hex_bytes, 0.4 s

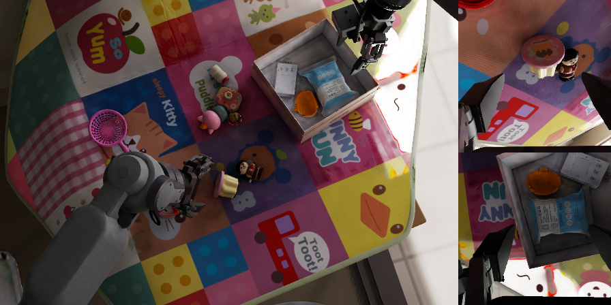R 235 1114 536, -26 94 -23, -29 15 95, 72. L -40 1188 289, 37 90 21, 33 -34 88, 76. Camera 1280, 0 96 29, 100 0 0

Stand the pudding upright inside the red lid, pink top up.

7D880B7C58008008004137DA8208357DF7C07B5382
